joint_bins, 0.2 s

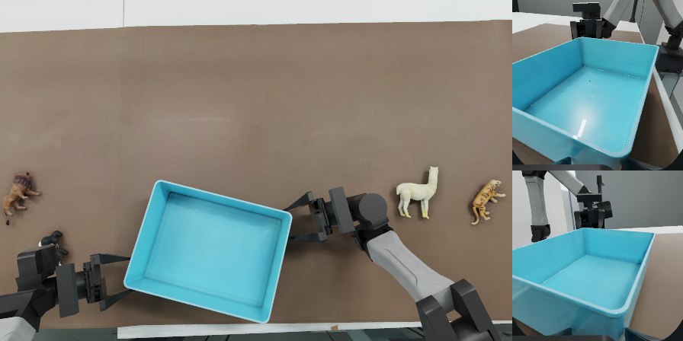R joints 24 139 79 62 -78 6, 390 -52 64, -20 98 1, 98 20 -7, 59. L joints 8 95 50 -37 74 79, 291 294 85, 17 -95 -27, -98 -19 5, 59. Camera 409 8 865, 14 1 -99, -2 -100 -1

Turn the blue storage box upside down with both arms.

120 105 113 122 125 155 185 115 125 146 118 127 91 185
